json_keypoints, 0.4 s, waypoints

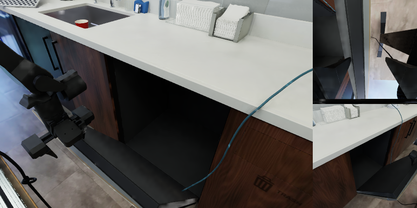R 242 25 -130, 5 0 -100, -100 0 -5, 86. Camera 122 -410 332, 60 49 -63, 64 -77 1
{"arm": {"points": [235.5, 26.0, -10.1, 294.5, 25.3, -127.3, 188.7, 25.5, -132.6]}}

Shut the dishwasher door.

{"arm": {"points": [252.7, 26.0, -24.0, 311.8, 25.5, -141.1, 206.0, 25.9, -146.6]}}
